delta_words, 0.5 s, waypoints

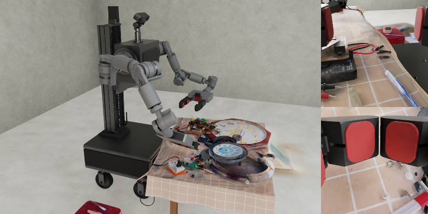R 173 817 1567, 43 58 69, 85 1 -53, 1. L 206 738 2026, -50 8 -86, -86 5 51, 106. Base. Camera 861, 0 34 94, 100 0 0

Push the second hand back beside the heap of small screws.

R right 17 down 24 away 41 tipnear 2 ccw 1 tipleft 1 close 1 L right 0 tipaway 0 close 1 B500500501
